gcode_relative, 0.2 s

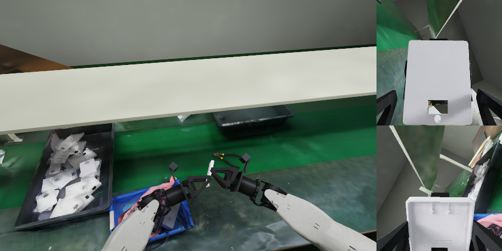R 509 -27 263, 37 91 16, 42 -1 -91, 67. L 483 -4 250, 36 -92 17, -42 0 91, 89. Base. Camera 156 60 837, 71 0 -70, -1 -100 0

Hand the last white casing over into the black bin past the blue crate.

T1 G91 G1 X0.0 Y0.0 Z0.0 A0.0 B0.0 C0.0 S26.2
T2 G91 G1 X2.1 Y-5.0 Z0.3 A0.2 B0.1 C0.2 S49.1
